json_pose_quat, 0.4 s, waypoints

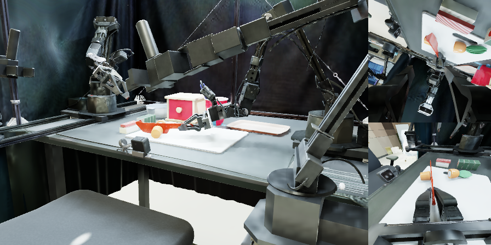R -110 -13 40, -41 87 -27, 91 42 -3, 4. L -138 223 143, -12 -84 -53, 92 10 -37, 50. Camera -985 -524 287, 85 48 -22, 50 -87 0
{"right": {"position": [-0.110, -0.013, 0.040], "rotation": [0.516, -0.436, -0.665, -0.316], "gripper": 0.004}, "left": {"position": [-0.138, 0.223, 0.143], "rotation": [0.229, 0.513, 0.707, -0.430], "gripper": 0.050}}

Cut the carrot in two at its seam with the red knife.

{"right": {"position": [-0.107, -0.011, 0.049], "rotation": [0.516, -0.438, -0.664, -0.318], "gripper": 0.000}, "left": {"position": [-0.140, 0.222, 0.144], "rotation": [0.228, 0.513, 0.705, -0.432], "gripper": 0.051}}
